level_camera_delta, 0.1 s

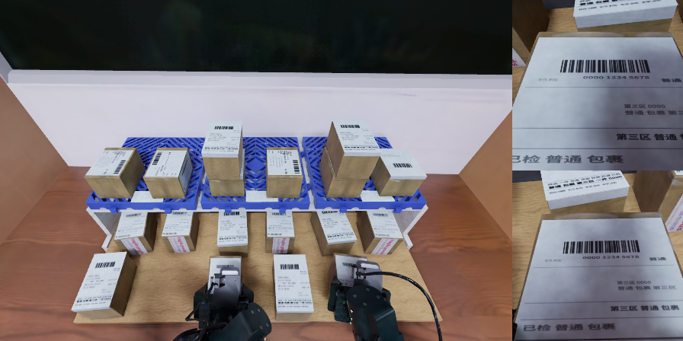R 227 593 220, 16 54 82, 99 -5 -16, 75. L -79 616 220, -10 51 86, 99 12 5, 75. Camera 713, 0 70 71, 100 0 0

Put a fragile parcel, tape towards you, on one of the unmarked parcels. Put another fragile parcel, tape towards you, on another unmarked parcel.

R498403514510495504459 L512405503510501488459
